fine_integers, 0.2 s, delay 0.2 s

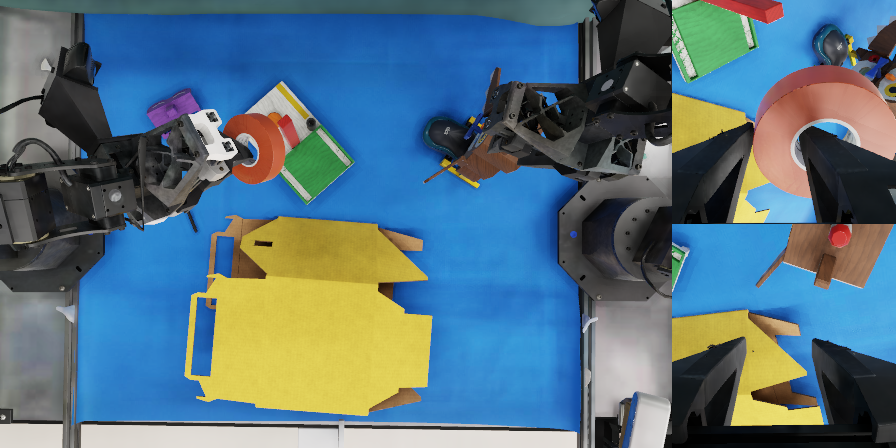R 97 -206 245, -4 22 -98, -27 -94 -20, 36. L 79 111 253, 30 -54 -78, 40 -67 62, 24. Camera 3 -3 722, 2 0 -100, 2 -100 0
9702,-20566,24467,-28994,4009,969,3591,7917,11119,25279,23952,6502,2103,2431

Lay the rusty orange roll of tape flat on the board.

12705,-23292,24932,-29985,6940,289,3470,13031,13193,20977,25653,8557,2310,0
